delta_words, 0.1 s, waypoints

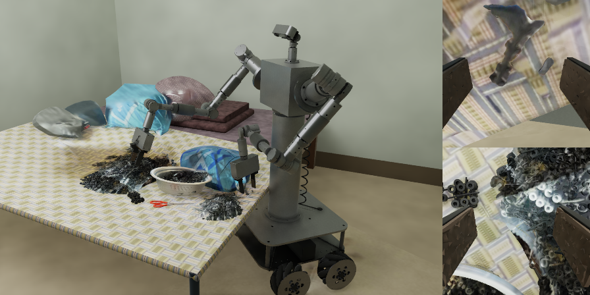R -442 751 1859, -34 92 -21, -54 0 84, 61. L 135 870 1785, 14 99 -2, 79 -9 61, 69. Camera 902, 0 34 94, 100 0 0

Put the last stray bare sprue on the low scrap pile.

R right 3 down 2 near 2 tipaway 0 close 1 L right 2 down 1 away 3 ccw 1 open 1
